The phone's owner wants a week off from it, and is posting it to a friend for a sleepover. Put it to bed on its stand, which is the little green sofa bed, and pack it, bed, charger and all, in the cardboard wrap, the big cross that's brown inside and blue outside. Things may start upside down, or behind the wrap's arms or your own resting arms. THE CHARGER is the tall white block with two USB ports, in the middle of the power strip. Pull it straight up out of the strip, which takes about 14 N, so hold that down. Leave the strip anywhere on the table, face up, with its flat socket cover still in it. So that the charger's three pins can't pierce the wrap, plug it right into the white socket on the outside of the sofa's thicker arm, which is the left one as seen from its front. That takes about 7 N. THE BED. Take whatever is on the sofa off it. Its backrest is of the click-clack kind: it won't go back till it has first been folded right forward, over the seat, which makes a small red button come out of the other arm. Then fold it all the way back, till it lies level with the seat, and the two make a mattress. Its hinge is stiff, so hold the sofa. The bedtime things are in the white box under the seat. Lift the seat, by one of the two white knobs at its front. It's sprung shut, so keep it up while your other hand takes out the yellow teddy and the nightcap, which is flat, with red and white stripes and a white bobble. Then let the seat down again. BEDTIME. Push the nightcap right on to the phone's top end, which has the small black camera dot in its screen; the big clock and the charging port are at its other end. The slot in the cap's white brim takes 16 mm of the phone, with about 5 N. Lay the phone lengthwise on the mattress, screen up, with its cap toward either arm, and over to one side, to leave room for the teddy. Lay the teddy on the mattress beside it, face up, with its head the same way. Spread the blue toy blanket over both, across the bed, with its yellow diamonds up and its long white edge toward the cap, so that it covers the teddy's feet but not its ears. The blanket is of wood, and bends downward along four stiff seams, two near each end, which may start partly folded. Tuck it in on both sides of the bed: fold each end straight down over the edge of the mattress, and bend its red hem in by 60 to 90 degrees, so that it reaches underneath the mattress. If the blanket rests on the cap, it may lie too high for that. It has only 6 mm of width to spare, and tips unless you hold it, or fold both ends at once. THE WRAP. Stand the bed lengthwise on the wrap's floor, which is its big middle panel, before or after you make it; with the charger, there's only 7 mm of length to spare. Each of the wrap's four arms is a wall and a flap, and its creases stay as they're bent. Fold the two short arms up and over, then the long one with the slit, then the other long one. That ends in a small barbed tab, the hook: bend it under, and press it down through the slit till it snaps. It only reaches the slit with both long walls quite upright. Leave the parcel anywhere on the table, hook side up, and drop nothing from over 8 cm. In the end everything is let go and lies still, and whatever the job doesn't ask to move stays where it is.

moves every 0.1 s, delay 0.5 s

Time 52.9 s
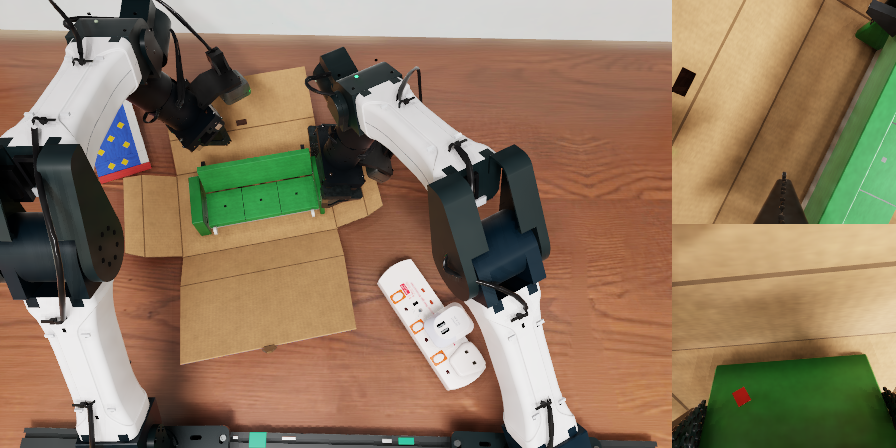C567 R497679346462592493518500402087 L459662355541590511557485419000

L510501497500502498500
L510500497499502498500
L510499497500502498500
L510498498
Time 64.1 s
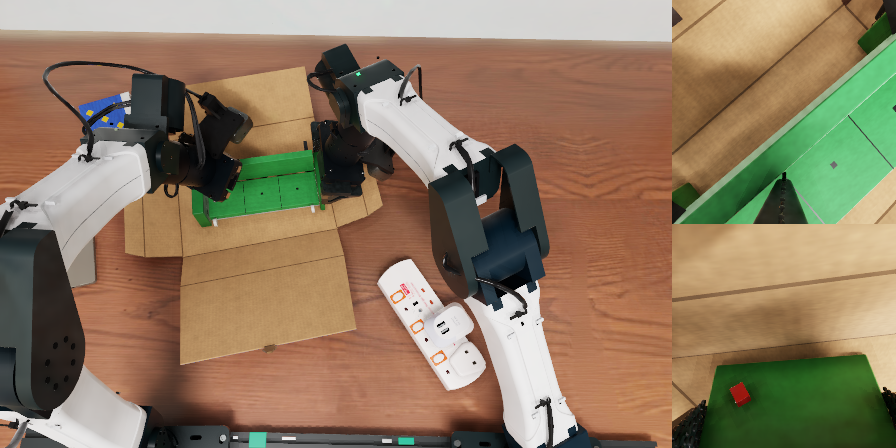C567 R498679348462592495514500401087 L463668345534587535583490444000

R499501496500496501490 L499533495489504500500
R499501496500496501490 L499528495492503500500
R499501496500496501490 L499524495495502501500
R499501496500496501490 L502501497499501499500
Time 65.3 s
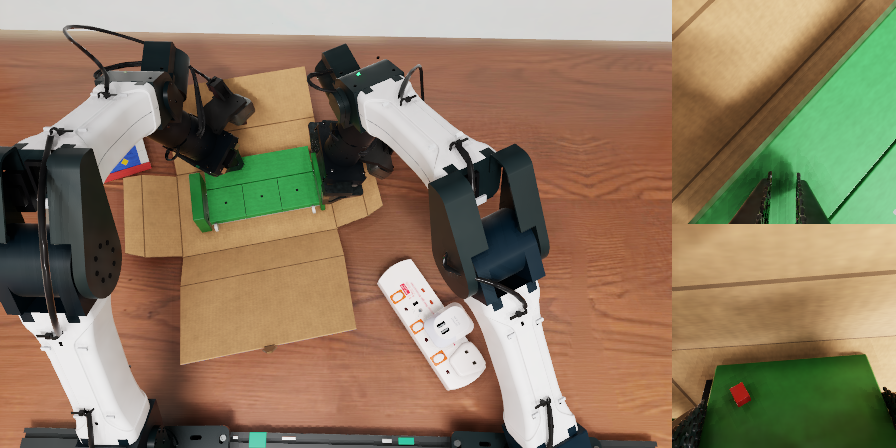C567 R497678347461592494520502402087 L461671352538590521579480442030

R501501497498504499490 L496501458508476500500
R502501497498504499490 L494507456508475500500
R501502497498504499490 L493511457509475500500
R502501497498504499490 L492517457509475500500
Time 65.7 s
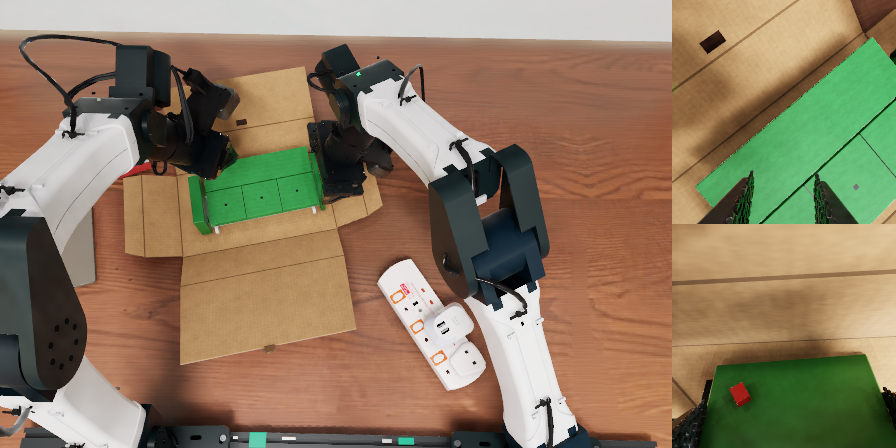C567 R497678347461592494521503402087 L460660346531584544589492454030

R501502497498504499490 L490520458509474501500
R501502497498504499490 L489525461509473501500
R502501497498504499490 L488527465509474501500
R501501497498504499490 L487522474505479501500
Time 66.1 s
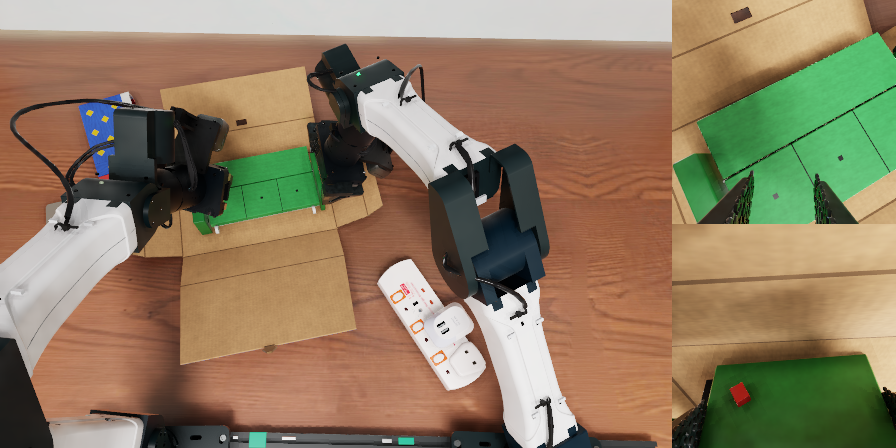C567 R497678347461592494521503402087 L459660334519576562597498474030

R502502497498504499490 L486522479504482501500
R501502497498504499490 L489518484505484501500
R502502497498504499490 L492522483503486501500
R501501497498504499490 L491525482500488502500
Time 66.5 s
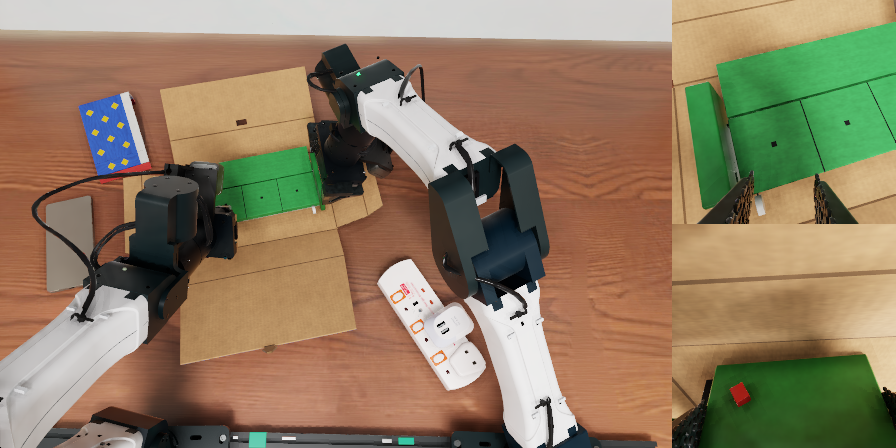C567 R497678347461592494521503402087 L459665324503567574600501495030

R502501497498504499490 L491522483500490502500
R501501497498504499490 L492518488500492502500
R501501497498504499490 L494515493500494501500
R502501497498504499490 L495514496500495501500
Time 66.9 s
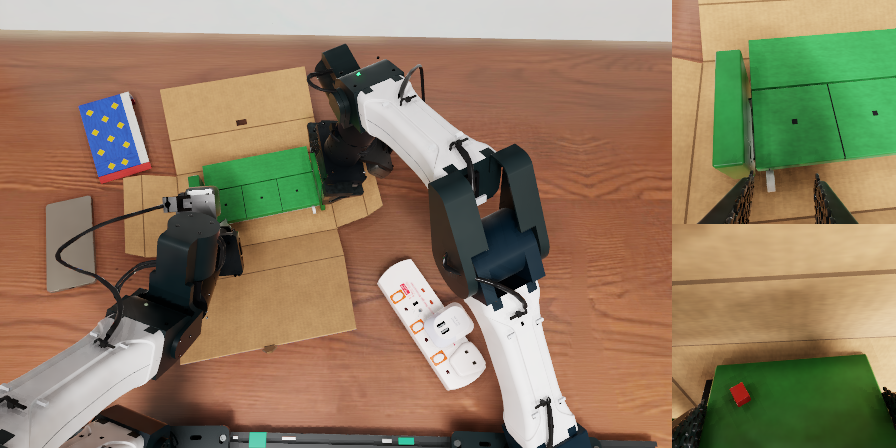C567 R497678347461592494521503402087 L457670321492562578600501509030

R502501497498504499490 L496514496500496501500
R501502497498504499490 L497512495500497501500
R501502497498504499490 L497510493
R502501497498504499490 L498508491
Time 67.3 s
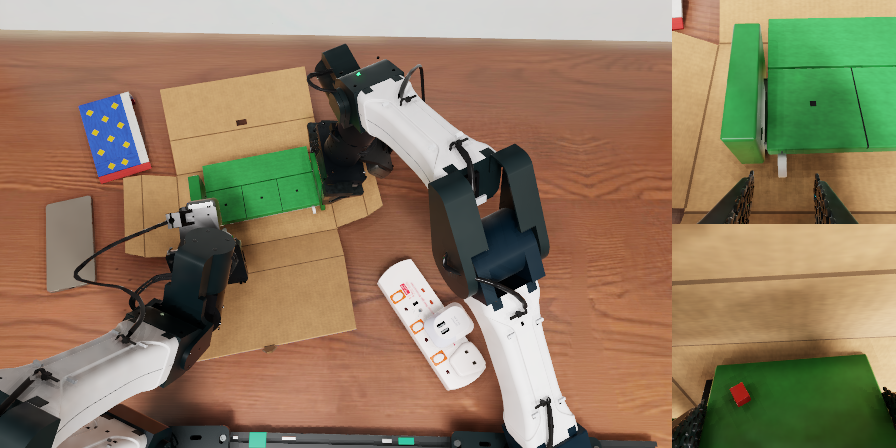C567 R497678347461592494521503402087 L456673320485559579598502517030

R502501497498504499490 L498508490
R501502497498504499490 L498508490
R501501497498504499490 L498508490
R501502497498504499490 L498508490
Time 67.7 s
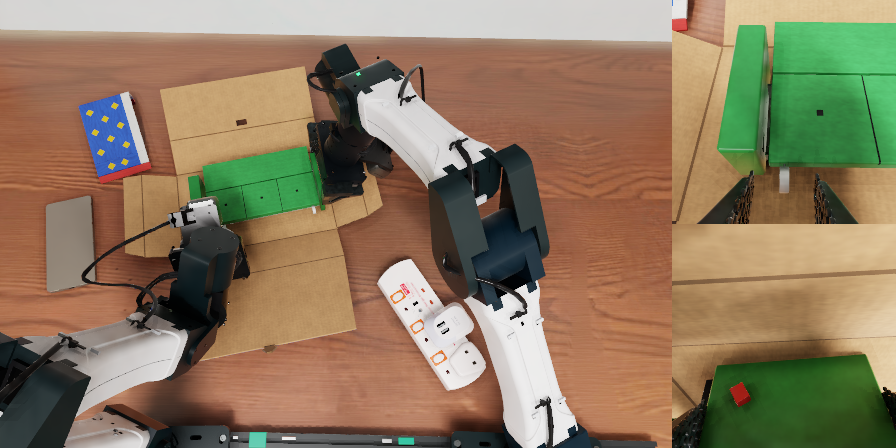C567 R497678347461592494521503402087 L455675322483558580598502520030

R501501497498504499490 L499508490
R502502497498504499490 L498508490
R502501497498504499490 L498508490
R502501497498504499490 L499508490
R501502497498504499490 L499508490
R501502497498504499490 L498508490
R502501497498504499490 L499508490
R501501497498504499490 L499508490
R502502497498504499490 L499508490
R502501497498504499490 L499508490
R502501497498504499490 L499508490
R501502497498504499490 L498507492
R501502497498504499490 L499504495
R502501497498504499490 L499502497
R502501497498504499490 L500501498
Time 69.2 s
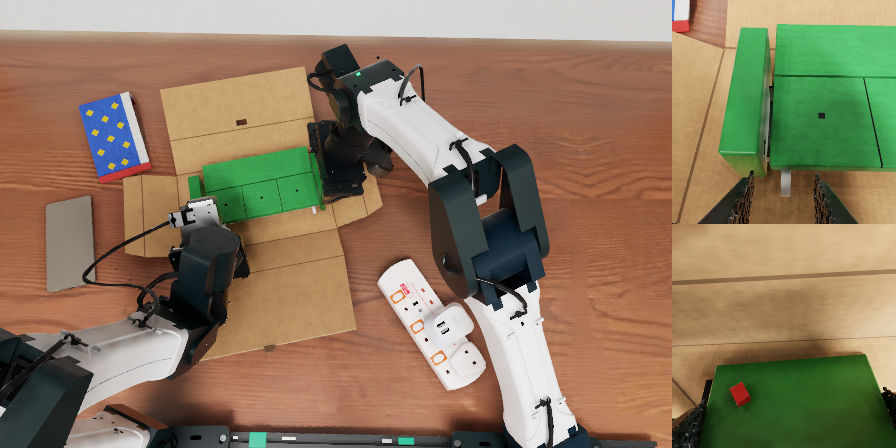C567 R497678347461592494521503402087 L455675322482557580598502520030

R501502497498504499490 L500502498
R502502497498504499490 L500501498
R501501497498504499490 L500501498
R502501497498504499490 L500501498
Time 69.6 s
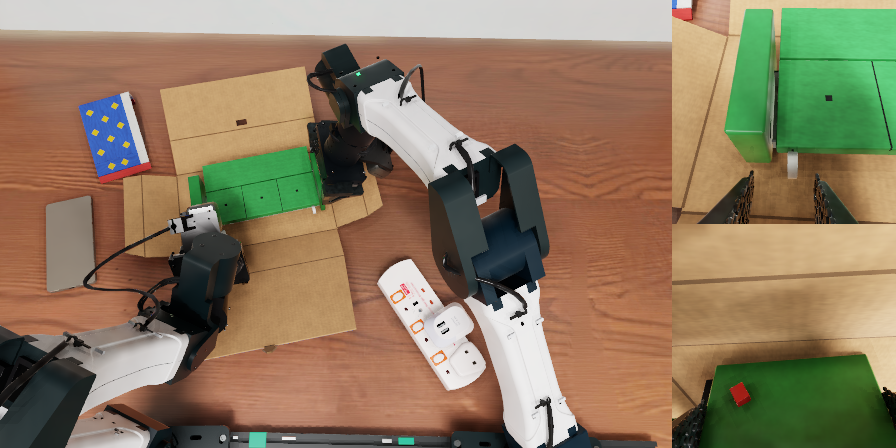C567 R497678347461592494521503402087 L455676320482558579598502521030

R502501497498504499490 L502499505501499499500
R502502497498504499490 L505497510503499498500
R502501497498504499490 L506495513504499497500
R502502497498504499490 L504495514504498498500
R501502497498504499490 L502496514503498498500
R501501497498504499490 L500499513502498498500
R502502497498504499490 L500500511
R502502497498504499490 L501501509501500499500
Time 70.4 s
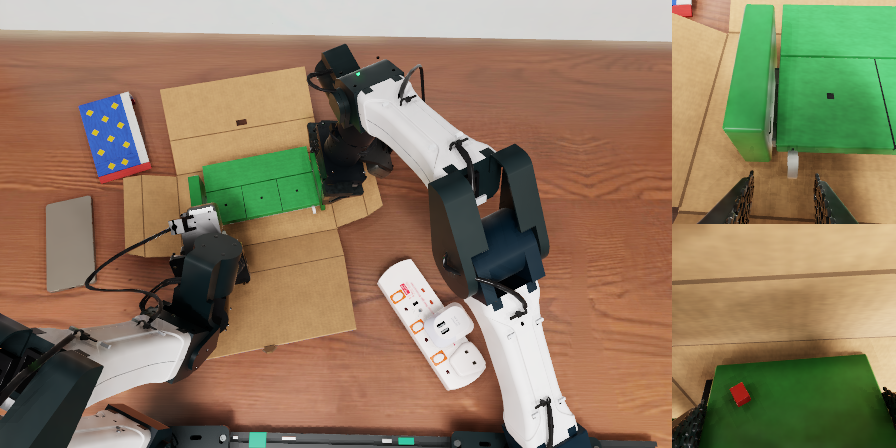C567 R497678347461592494521503402087 L455677321482558579598502522030

R502502497498504499490 L500501507
R502501497498504499490 L500499507
R502501497498504499490 L500497507
R501501497498504499490 L500497506
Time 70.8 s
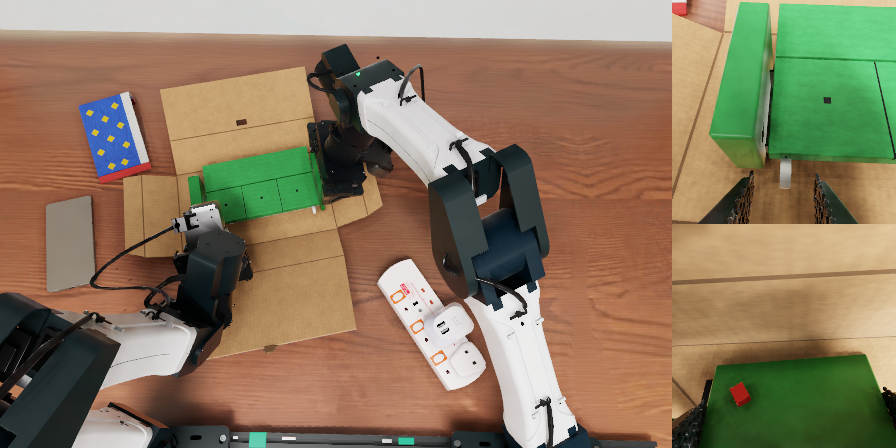C567 R497678347461592494521503402087 L455679322481558579597501523030

R501502497498504499490 L500497507
R502501497498504499490 L499497507
R502502497498504499490 L499497506
R501501497498504499490 L500496506
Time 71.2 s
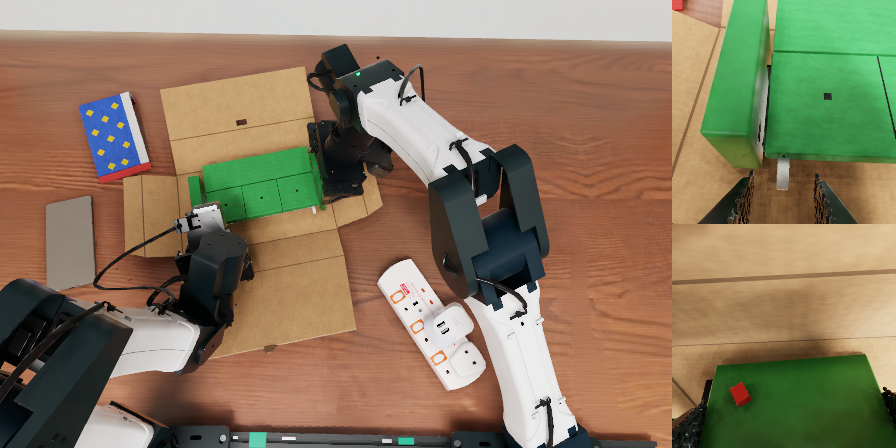C567 R497678347461592494521503402087 L455680322481558579597501523030

R502502497498504499490 L500496506
R502501497498504499490 L500496506
R502502497498504499490 L500496506
R502502497498504499490 L500496506
R502501497498504499490 L500496506
R502502497498504499490 L501496506
R501502497498504499490 L502497506
R502502497498504499490 L502498504
R502501497498504499490 L502499502
R502501497498504499490
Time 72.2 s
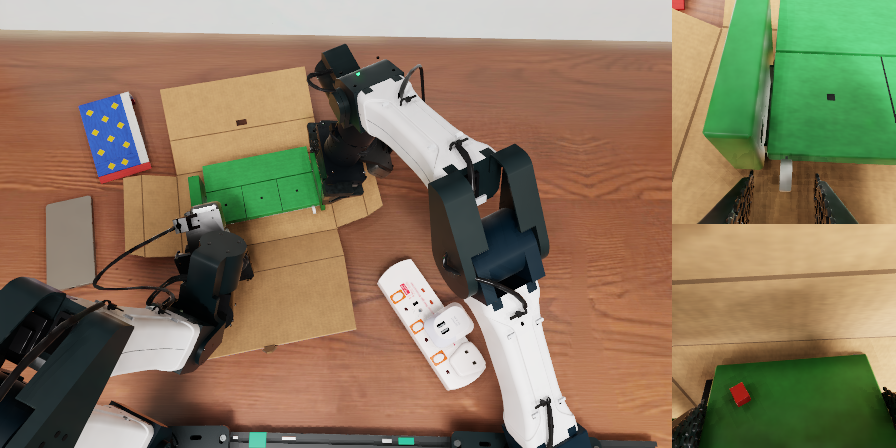C567 R497678347461592494521503402087 L455680322481558579597501523030

R502502497498504499490
R501502497498504499490
R502502497498504499490
R502501497498504499490
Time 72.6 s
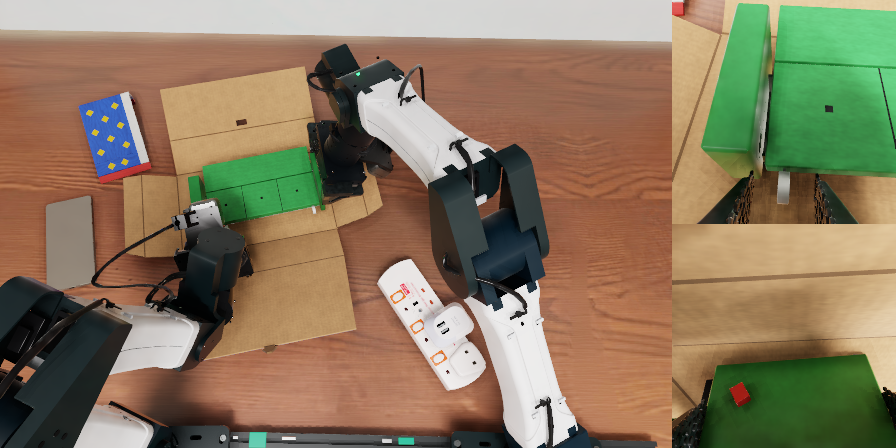C567 R497678347461592494521503402087 L455679324481557580597500523030

R502501497498504499490 L500500500500501501470
R502502497498504499490 L500500500499500501470
R502501497498504499490 L500500500499500501491
R501501497498504499490
R501501497498504499490
R501501497498504499490
R501502497498504499490
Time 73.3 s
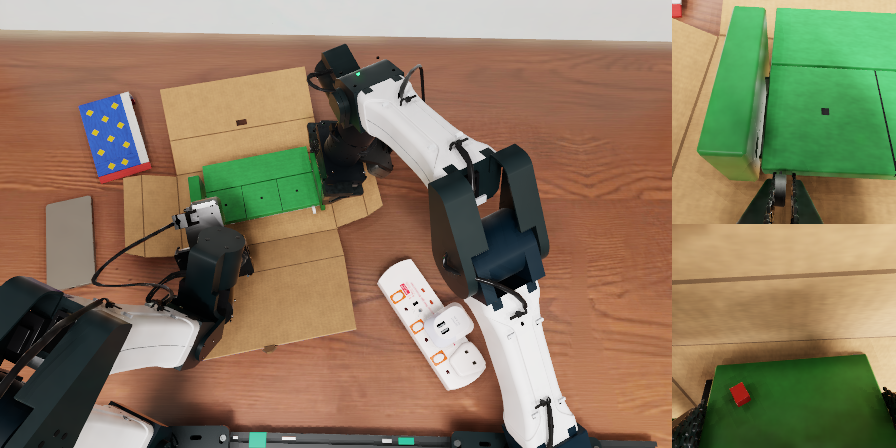C567 R497678347461592494521503402087 L455679324481557580597500523004

R501502497498504499490
R502501497498504499490
R502501497498504499490
R501501497498504499490
R502501497498504499490
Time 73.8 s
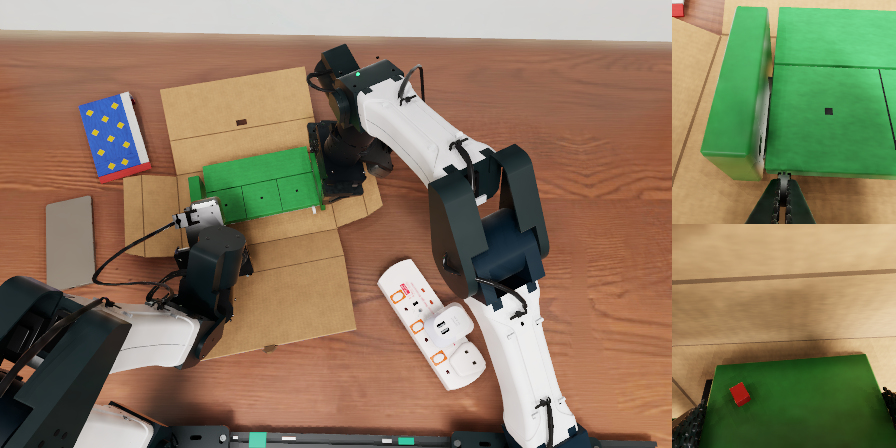C567 R497678347461592494521503402087 L455679324481558579597501523004

R502501497498504499490
R501501497498504499490
R501502497498504499490 L501489501496500497496
R501501497498504499490 L501480502491500495496
R502501497498504499490 L501473505487500494496
R502502497498505499490 L500472508485501494496
R502502497497505499490 L499477511482501494496
R502502497497505499490 L498482513481501495496
R502502498497505499490 L498485515481501495496
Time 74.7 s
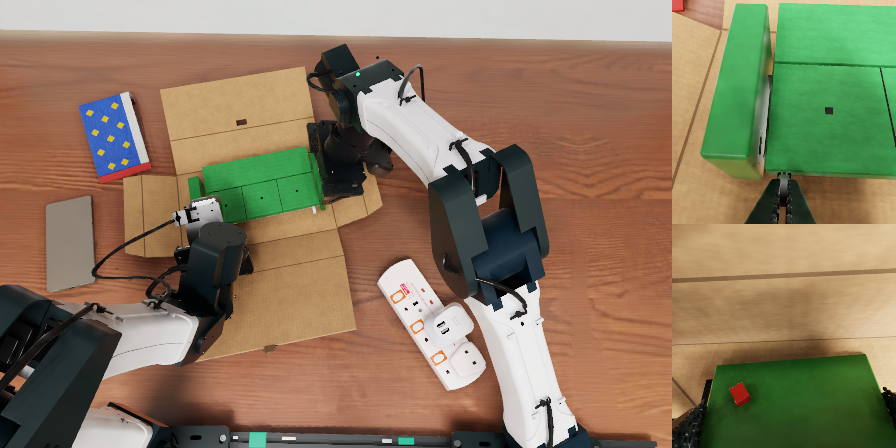C567 R497678347461592494522503403087 L455677323481564574597501524005

R502502497497506499490 L498490516479502495496
R502502498497506499490 L497490519480502495496
R502502497497506499490 L496489522481502495496
R502502497497506499490 L496491524481502495496
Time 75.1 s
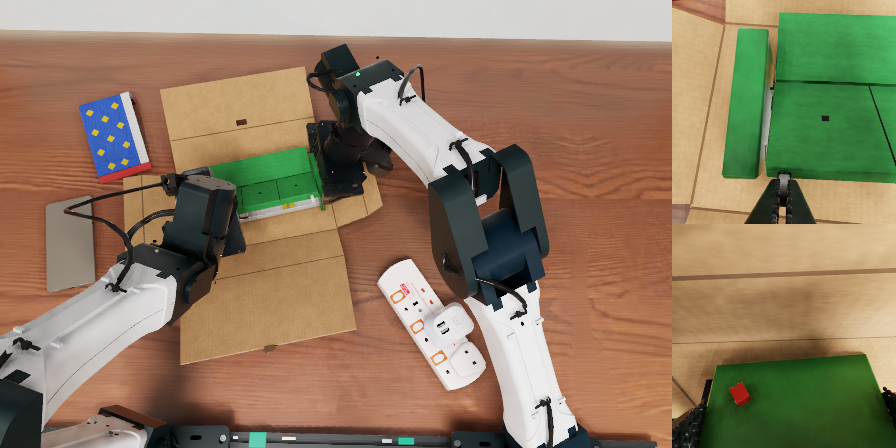C567 R497678347461592494523503403087 L455668325484581557597501525005

R502502497497506499490 L496493526481503495496
R502502497497506499490 L496496528482503495496
R502502497497507499490 L496498527483503495496
R502502498497507498490 L497501521489503497496
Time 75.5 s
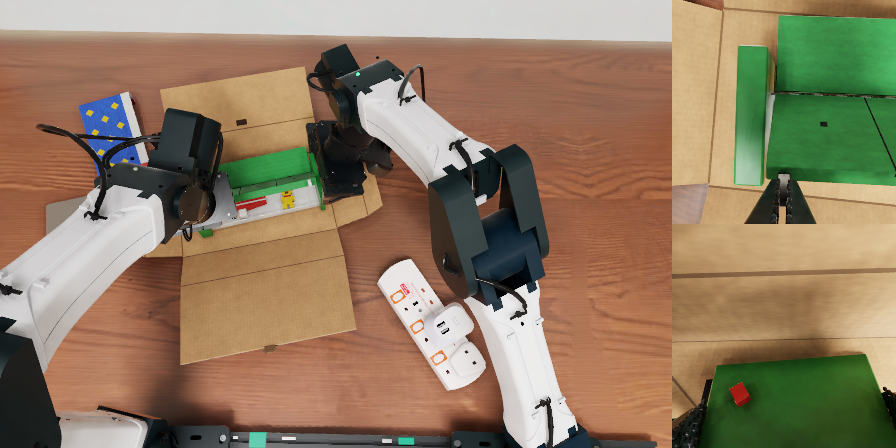C567 R497678347461592494524504403087 L454663329490594533597502525005

R502502497497507498490 L498503519492503497496
R502502498498506498490 L498504516491502497496
R502502498498506498490 L497505517492502498496
R502502498498506498490 L497505516493502498496
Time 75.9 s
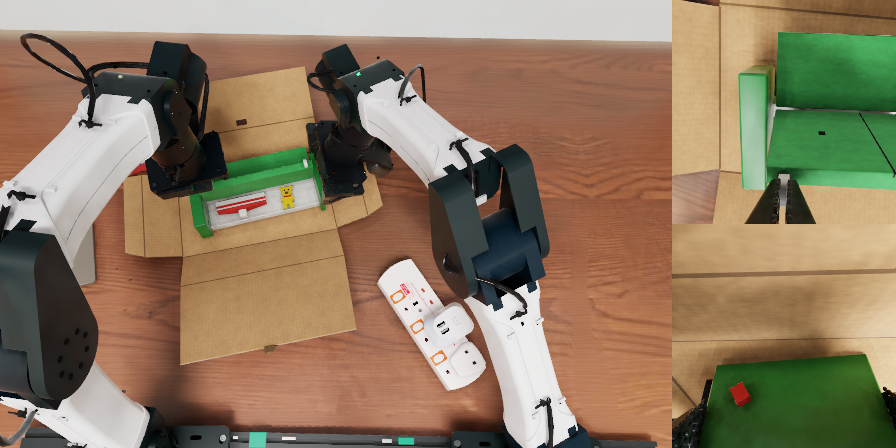C567 R497678347460592493524503403087 L452660336496600508597502525004

R502502498498506498490 L498505512496502498496
R501502497498506498490 L498506512497502498496
R501502497498505498490 L499506511496501498496
R502502496498504498490 L498506513495501498496
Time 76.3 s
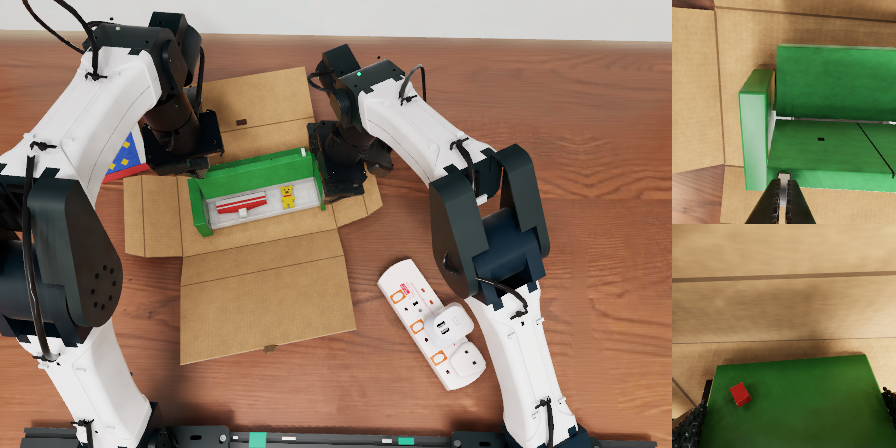C567 R497678347460592493523503403087 L451659340498600497597502524004

R501501497498504499490 L498506512497500498496
R501501497498504499490 L498506510
R501501497498503499490 L499506506
R501501497498503499490 L499505504
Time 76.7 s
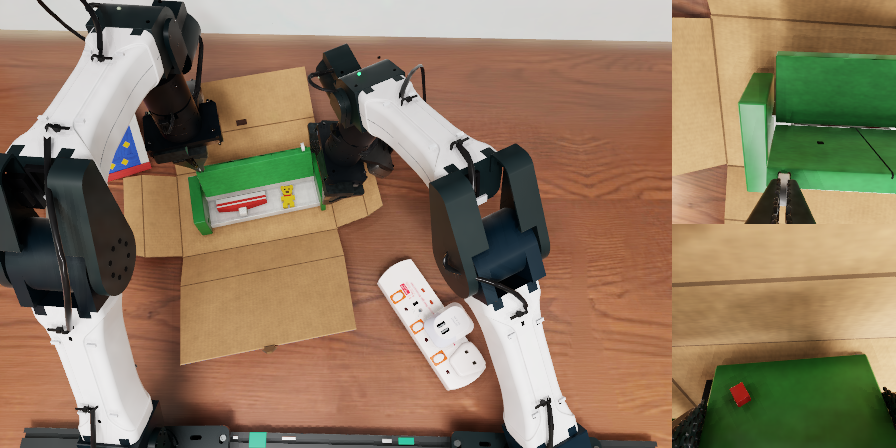C567 R497678347460592494521502402087 L451660342500600491598502522004

R501501497499503499490 L499505504
R500501497499503499490 L499505504
R501501497498503499490 L499505504
R501501496498503498490 L499505504
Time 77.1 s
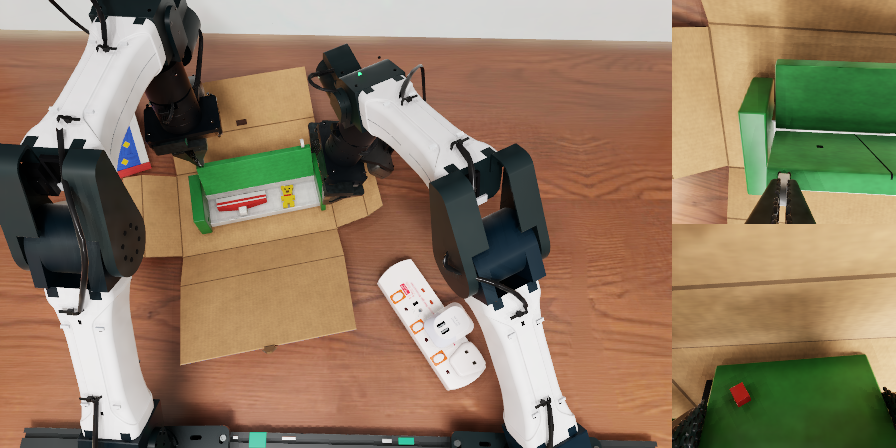C567 R497678347461592494521502402087 L451660344500599488598502521005

R501501497499503499490 L499505504
R501501497499503499490 L499505503
R501501497498503499490 L500504502
R501502496498503499490 L500504501
R501501497498503499490 L500504501
R501501497498503499490 L500504501
R500501497499503499490 L500504501
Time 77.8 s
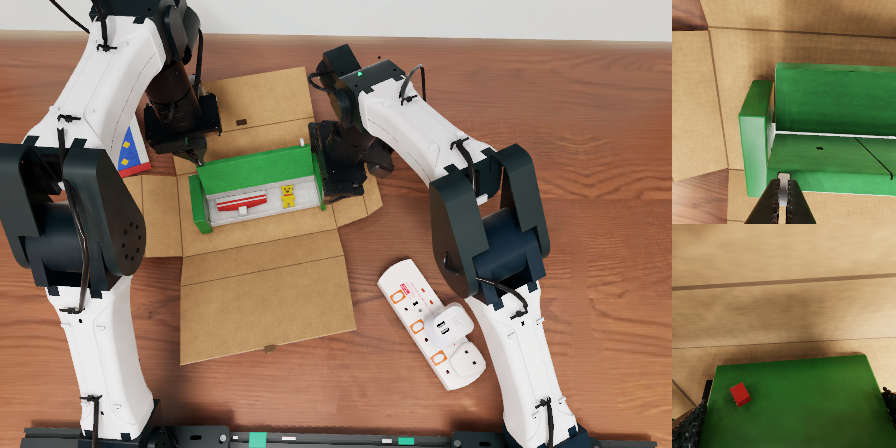C567 R497678347461592494521502402087 L450660345500599488598502521005

R500501497499503499490 L500504501
R501501497498503499490 L500504500
R501502496498503499490 L500504500
R501501497499503499490 L500504500
R501501497498503499490 L500504500
R501502496498503499490 L500503500
R501501497499503499490 L500503500
R501501497498503499490 L501503500
R501502496498503499490 L501503500
R501501497498503499490 L501503500
R501501497498503499490 L501503500
R501501497498503499516 L501503500
R501501497498503499516 L501502500
R501501497498503499514 L501502499
R498499498498503501500
R497499498498503502500
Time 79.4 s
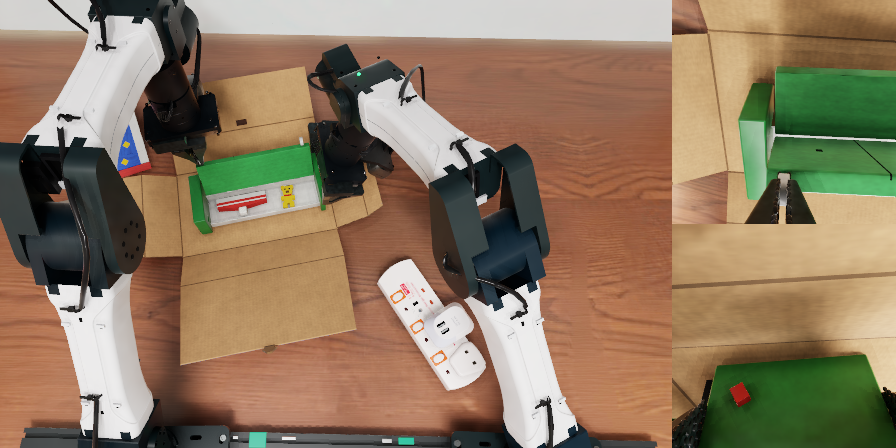C567 R497678347461592494521502402087 L450661345501599488598502521005

R497498498498503502500
R497476503501502505500
R497453509505501508500
R503442506507499508500
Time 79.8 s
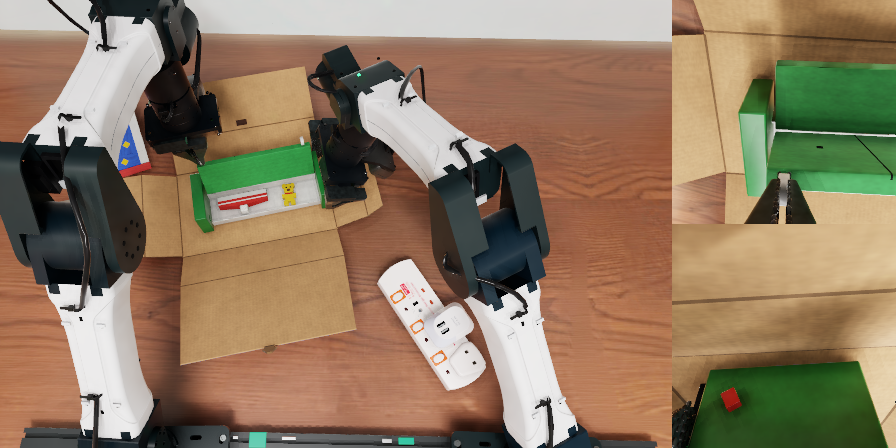C567 R498679347463593494521502402102 L451661346502599488598501521005

R508432505510497507500
R510425492514491505500
R509424478516486502500
R508433471517482499460
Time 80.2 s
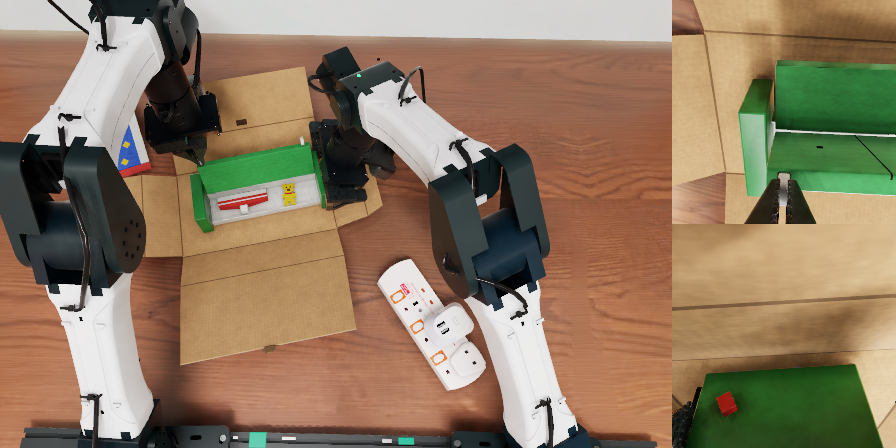C567 R499679346464593492521500402102 L451661346502599488598500521005

R509445470517481496460
R506456473516480495460
R505461476516481495477
R502464481517481495489
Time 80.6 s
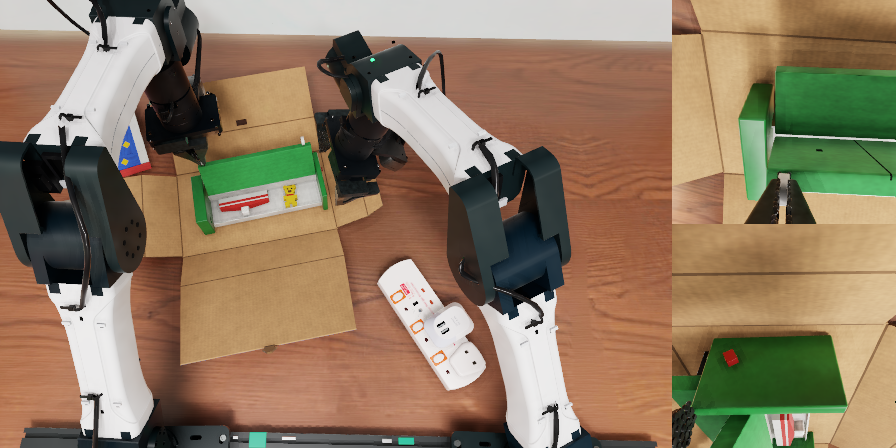C567 R503665343464593496529507405102 L451661346503599488598500522005

R500465483518481495500
R497468484518481495500
R496470486518481496500
R494473490518481496500
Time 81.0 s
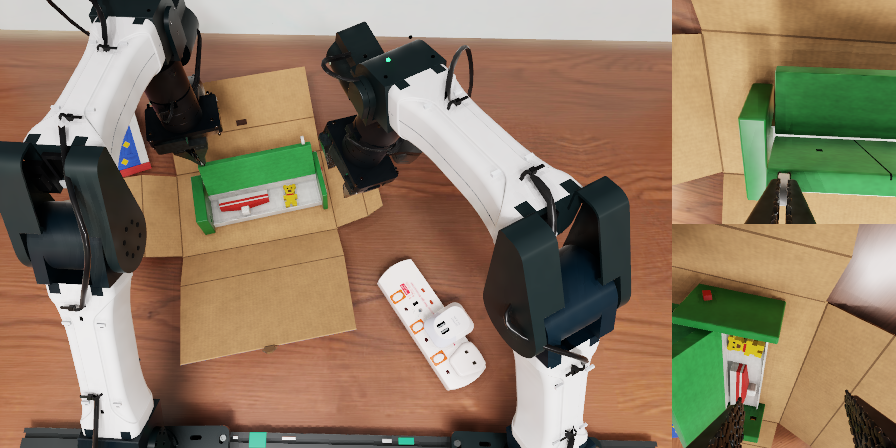C567 R506654333470596501550516415042 L451661346503599488597500522005

R493475491518482496500
R491478493518482496500
R490480494518482496500
R488483497518482496500
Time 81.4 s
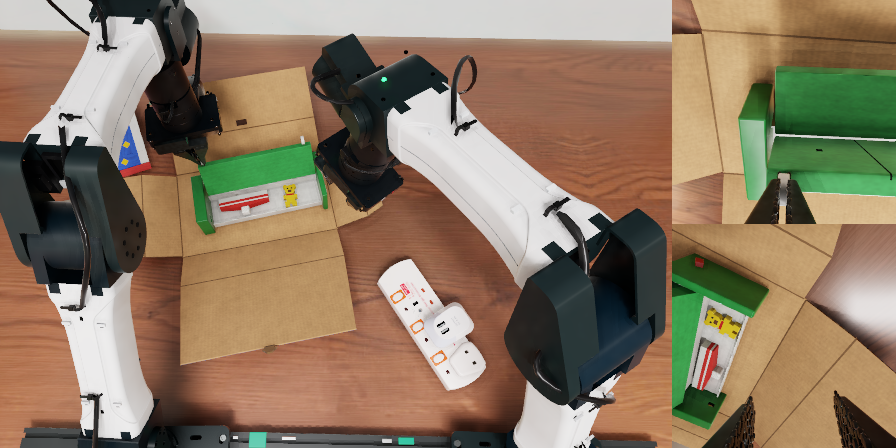C567 R505649327478597507569521431041 L451661346502599488597500522005

R487485499518482495500
R486491502517482495500
R485495504516481494500
R484500507515481494500
